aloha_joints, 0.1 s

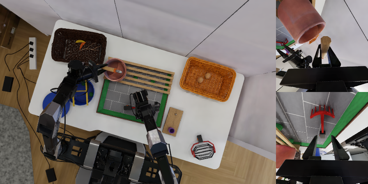R joints 35 144 -125 67 15 108, 346 -44 79, -8 25 -96, -96 -30 1, 46. L joints -6 126 -91 1 -36 -117, 516 167 215, 58 -67 -47, 78 26 57, 19. Camera 395 -37 1415, 3 1 -100, 27 -96 0
[-0.100, 2.195, -1.580, 0.021, -0.630, -2.040, 0.19, 0.615, 2.519, -2.173, 1.161, 0.270, 1.881, 0.46]

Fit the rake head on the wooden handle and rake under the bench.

[-0.103, 2.197, -1.572, 0.010, -0.626, -2.043, 0.00, 0.614, 2.518, -2.160, 1.150, 0.275, 1.880, 0.46]
